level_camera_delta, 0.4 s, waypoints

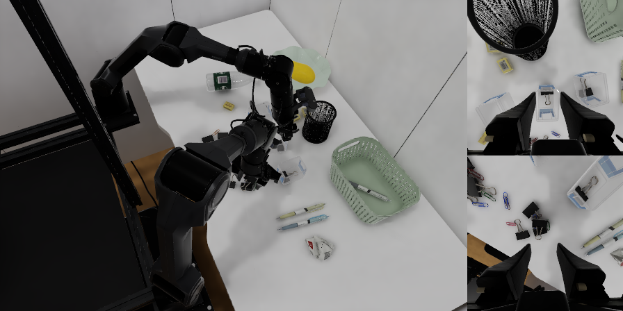R 38 808 448, -5 100 2, 89 5 -44, 47. L 143 807 606, 17 98 -4, 11 -6 -99, 42. Camera 883, -1 84 54, 100 1 0

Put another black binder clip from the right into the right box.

R500500500500500500501 L501495499500500498499
